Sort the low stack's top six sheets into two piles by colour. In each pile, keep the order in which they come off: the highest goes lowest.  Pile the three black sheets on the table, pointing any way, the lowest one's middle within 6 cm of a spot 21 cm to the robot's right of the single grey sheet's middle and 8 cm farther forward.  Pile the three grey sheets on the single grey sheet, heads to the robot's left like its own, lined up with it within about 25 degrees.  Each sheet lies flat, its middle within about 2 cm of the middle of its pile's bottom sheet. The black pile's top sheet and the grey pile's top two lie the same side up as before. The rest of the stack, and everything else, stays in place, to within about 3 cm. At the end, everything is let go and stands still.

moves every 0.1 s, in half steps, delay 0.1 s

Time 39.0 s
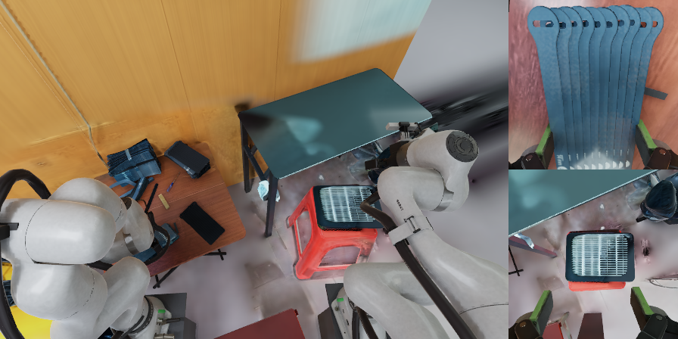C555 R598688385496589546600502505091e589643235 L391782353501600498429502571088e401618303

L506500511
L504498509
L503500505
hold
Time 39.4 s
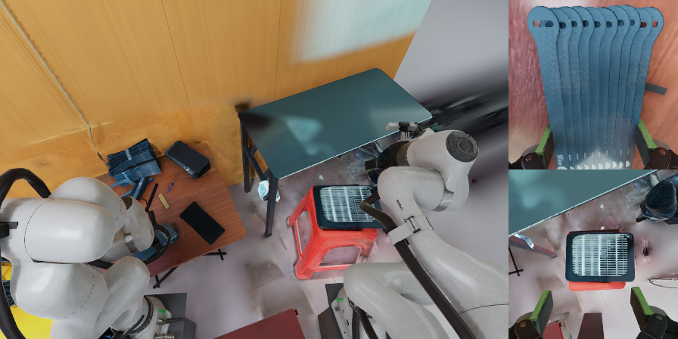C555 R598688385496589546600502505091e589643235 L391782355502600499430502571088e401618304

hold
hold
hold
L500498500500498500514
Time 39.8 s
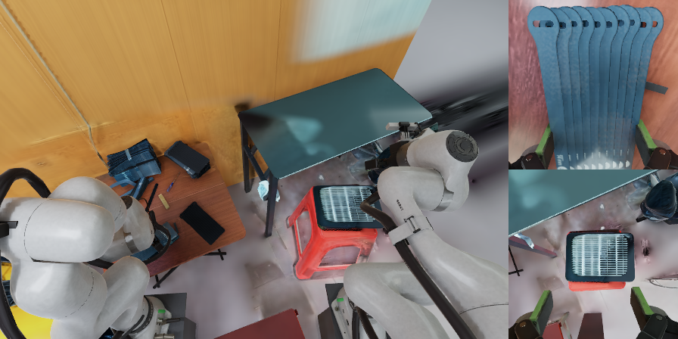C555 R598688385496589546600502505091e589643235 L391782355502600499430502571088e400618304

hold
hold
hold
hold
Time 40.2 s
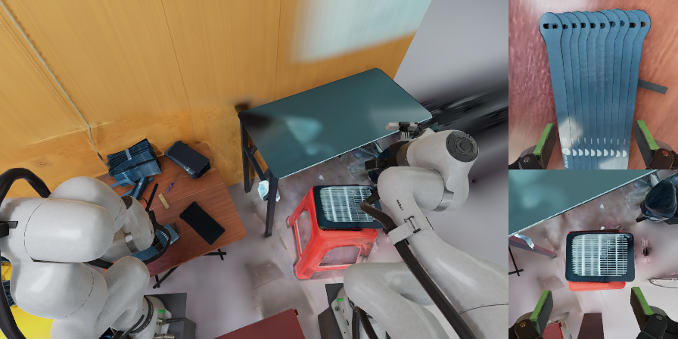C555 R598688385496589546600502505091e589643235 L391782355502600499429502571091e400618304

hold
hold
hold
hold
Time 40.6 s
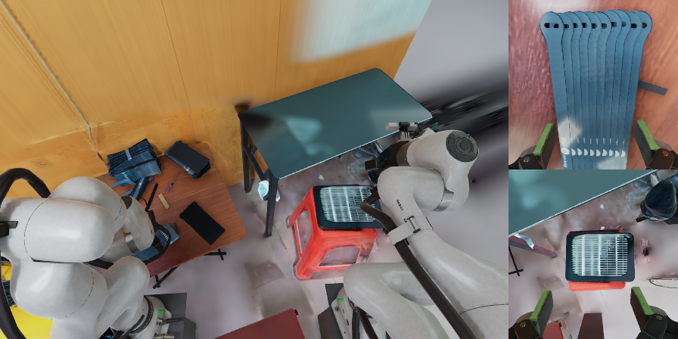C555 R598688385496589546600502505091e589643235 L391782355502600499428502570091e400618304

hold
hold
hold
L498492500
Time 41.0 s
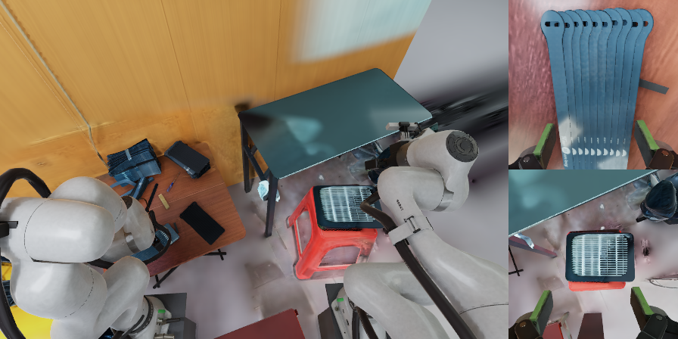C555 R598688385496589546600502505091e589643235 L392782355502600499429502570091e401618303

L496484499
L499456508
L501432518
L507416542501508506500
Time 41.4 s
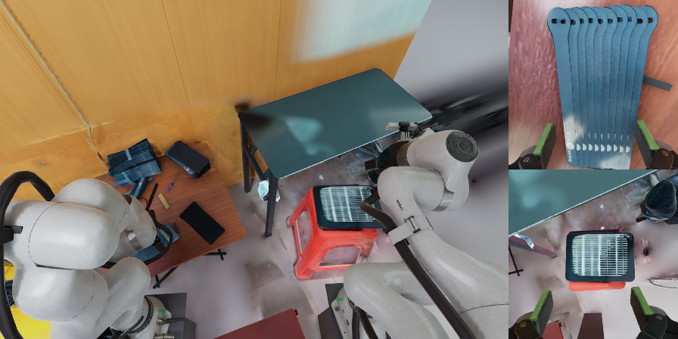C555 R598688385496589546600502505091e589643235 L394779355505600497429505570091e407618298

L509410561504516509500
L513422572504524509500
L515436576503532507500
L508458556501528506500
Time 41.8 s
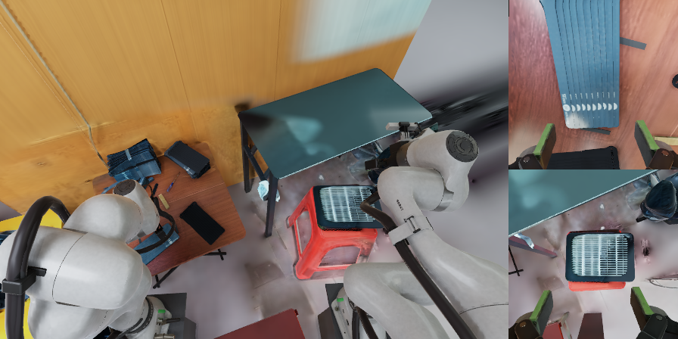C555 R598688385496589546600502505091e589643235 L398767365502600500437501578091e418619287

L512470559499530504500
L513478563499534504500
L508486554497530504500
L513490563498532502500
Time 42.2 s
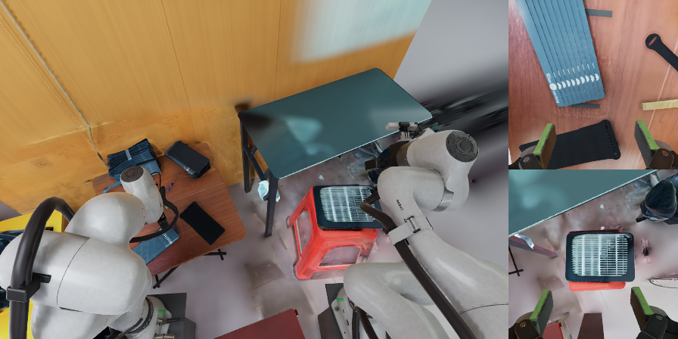C555 R598688385496589546600502505091e589643235 L402761374499600501451498587091e419620286

L515492572498536502500e462492566
L511496563498530500500e460494562
L515496574498532500500
L516496580498538500500
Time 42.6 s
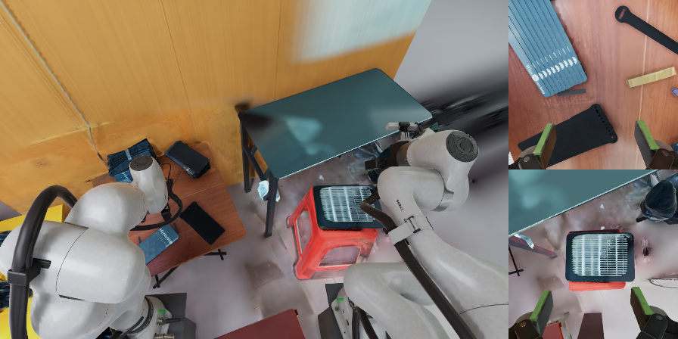C555 R598688385496589546600502505091e589643235 L406759383496600502466497594091e416619292

L514498570498532498500
L518498579499532496500
L519498587499536496500
L517500576499528496500
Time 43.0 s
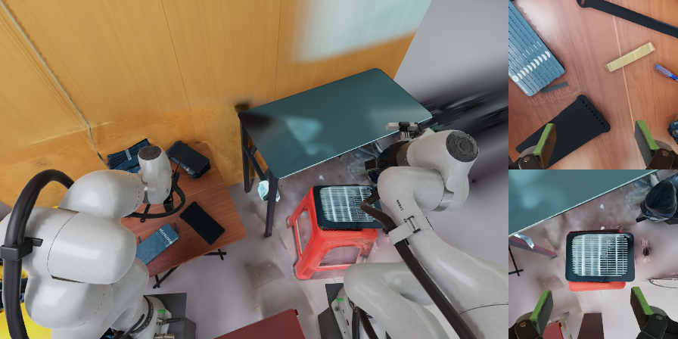C555 R598688385496589546600502505091e589643235 L408757393493600503487496599091e409619299

L523498585499528492500
L526500592499532492500
L522502579500526490500
L523504585500528490500
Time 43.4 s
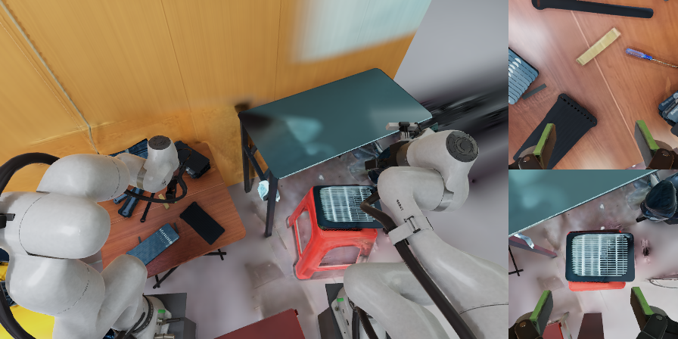C555 R598688385496589546600502505091e589643235 L412755404491600505505496600091e395620309

L520510589499532492500
L517510576499526494500
L516514582499528496500
L512516592498534498500
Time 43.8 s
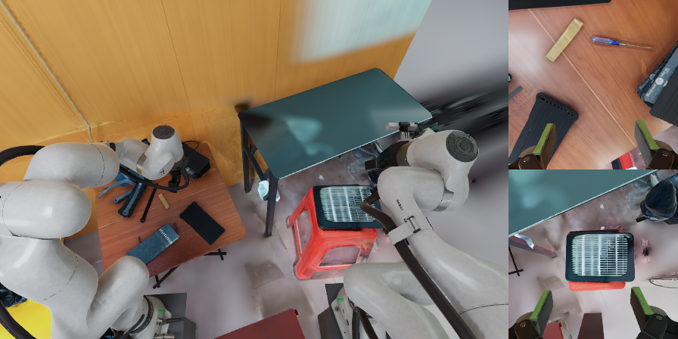C555 R598688385496589546600502505091e589643235 L417754414494600506520495598091e383624318

L504516580498530498500
L504520588498532498500
L501524596500534498500
L497526583500528498500e467554569
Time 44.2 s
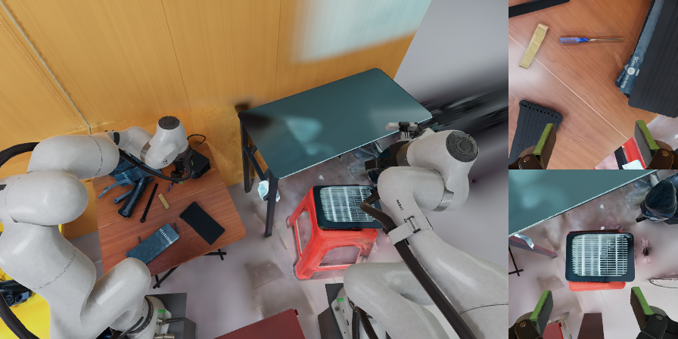C555 R598688385496589546600502505091e589643235 L420753425494600507537495593091e379629327

L496530589500530500500e472560574
L491532596500534502500
L487530583500528502500
L483534584500520500500
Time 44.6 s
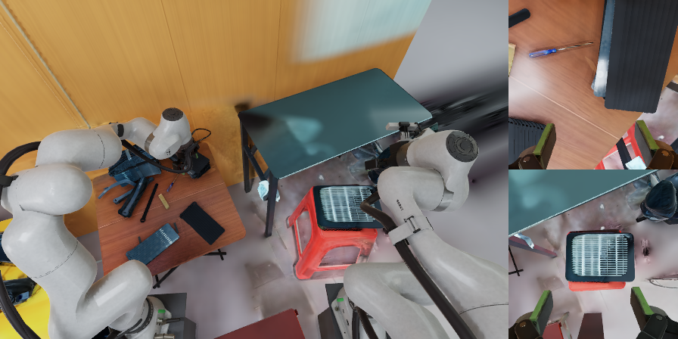C555 R598688385496589546600502505091e589643235 L422753435495600509552495585091e377635334

L478538579500512500500
L474538577500510500500
L475538569500508502500
L473538560
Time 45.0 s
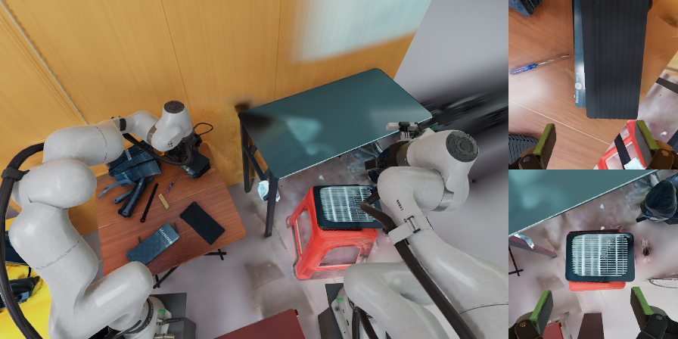C555 R598688385496589546600502505091e589643235 L422753444496600509558495582091e376640340

L470538552
L467538545
L465538538
L465538536
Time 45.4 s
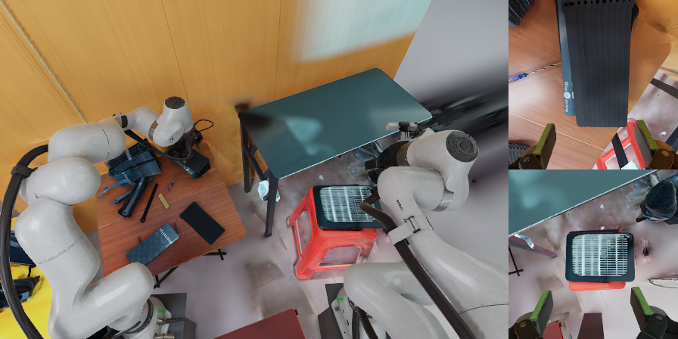C555 R598688385496589546600502505091e589643235 L422754449497600509559495581091e375643344

L465538534
L465538534
L466536530
L467536525
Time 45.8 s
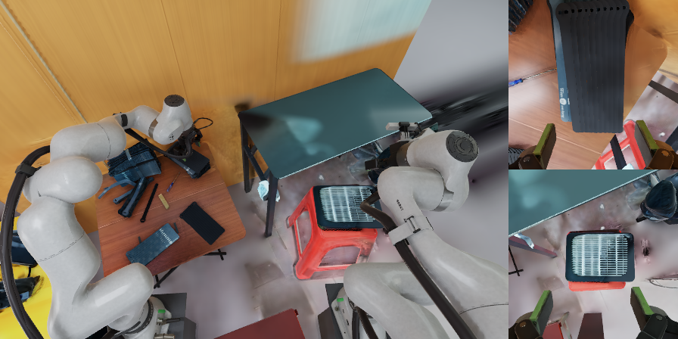C555 R598688385496589546600502505091e589643235 L421755452497600509559495581091e375645345

L468536519
L469536515e499518514
L469534515
L476530512
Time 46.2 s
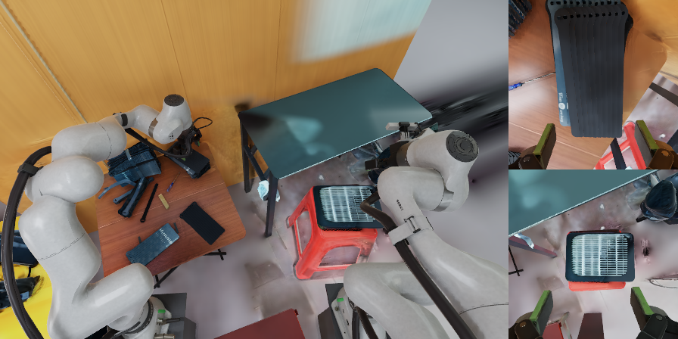C555 R598688385496589546600502505091e589643235 L418757453495600508558496581091e375647347

L488520510
L497510508
L501502506
L501496504
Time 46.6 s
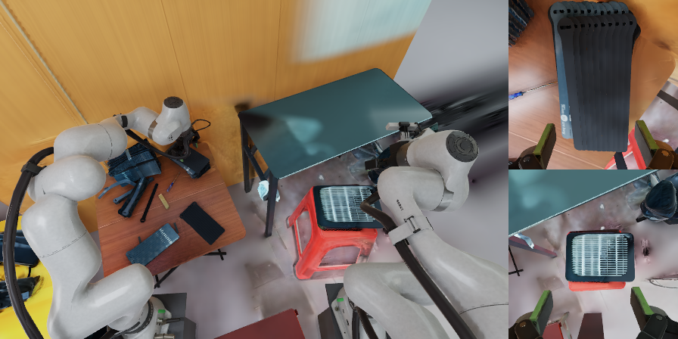C555 R598688385496589546600502505091e589643235 L417760454495600508558496581091e375648348

L502494500
L500496498
L498498498
L497498495
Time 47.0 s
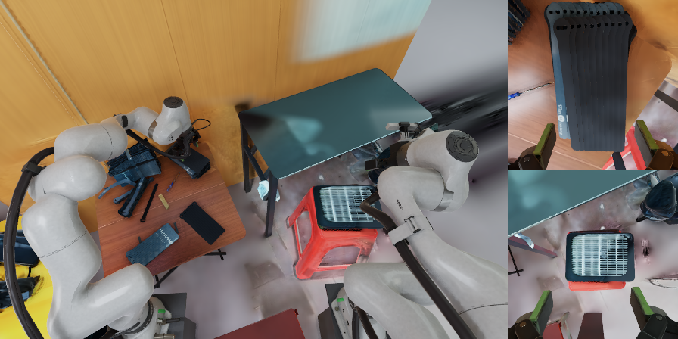C555 R598688385496589546600502505091e589643235 L417759455496600509558495581091e375649348

L497498495
L497498495
L499498496
L499498496
L505516497496500497500
L509532497493502495500
L511534498493502495500
L516542501491502494500
L517542505491502492500
L517540509493502493500
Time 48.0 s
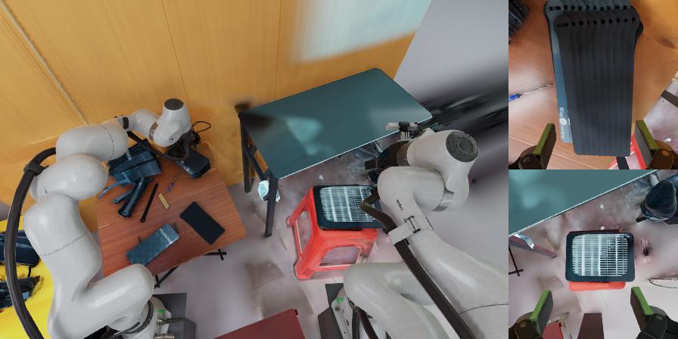C555 R598688385496589546600502505091e589643235 L418764454496600506560497580091e375651349

L516536511493500493500
L514532511495500495500
L512530510497500495500
L512528510
